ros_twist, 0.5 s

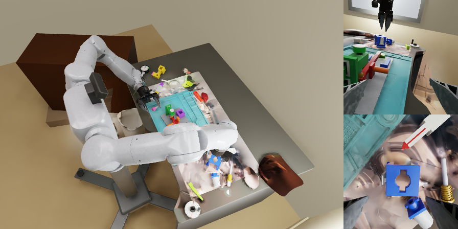R 460 -276 106, 1 0 -100, 60 -80 1, 73. L 308 153 88, 10 -98 -19, -97 -14 18, 82. Camera 68 -577 1118, 26 51 -82, 89 -45 0

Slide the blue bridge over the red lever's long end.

right_twist: {linear: {x: 0.002, y: -0.016, z: -0.011}, angular: {x: 0.00, y: 0.01, z: -0.03}}
right_gripper: {position: 0.074}
left_twist: {linear: {x: 0.000, y: 0.000, z: 0.000}, angular: {x: 0.00, y: 0.00, z: 0.00}}
left_gripper: {position: 0.083}
